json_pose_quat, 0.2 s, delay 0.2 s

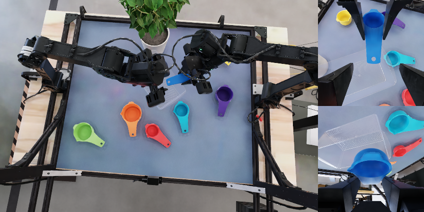R 17 -80 207, -23 60 -77, -94 -34 1, 39. L -13 -5 246, 21 -57 -79, -94 -33 -1, 67. Camera -271 -5 973, 22 1 -98, 8 -100 1
{"right": {"position": [0.017, -0.080, 0.207], "rotation": [0.192, -0.769, 0.541, 0.282], "gripper": 0.039}, "left": {"position": [-0.013, -0.005, 0.246], "rotation": [0.182, 0.771, -0.548, 0.267], "gripper": 0.067}}

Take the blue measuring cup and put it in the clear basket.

{"right": {"gripper": 0.000}, "left": {"position": [-0.001, -0.031, 0.210], "rotation": [0.189, 0.768, -0.545, 0.276], "gripper": 0.064}}
